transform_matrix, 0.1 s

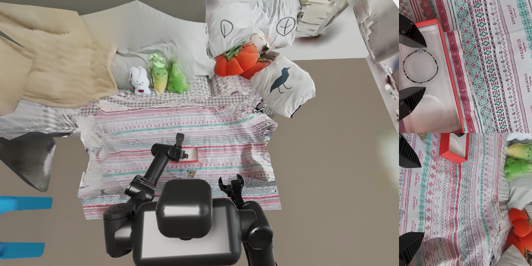R 277 -230 165, 83 12 -54, 14 -99 -1, 94. L 448 66 52, 22 -5 -98, -23 -97 0, 64. Camera 17 -37 1486, 38 -2 -92, -5 -100 0
right matrix: 0.540 0.139 0.830 0.277 0.070 -0.990 0.120 -0.230 0.839 -0.007 -0.544 0.165; gripper: 0.094
left matrix: 0.948 -0.234 0.215 0.448 -0.230 -0.972 -0.047 0.066 0.220 -0.005 -0.975 0.052; gripper: 0.064

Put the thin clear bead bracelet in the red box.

left matrix: 0.948 -0.235 0.216 0.446 -0.231 -0.972 -0.045 0.067 0.220 -0.007 -0.975 0.061; gripper: 0.063
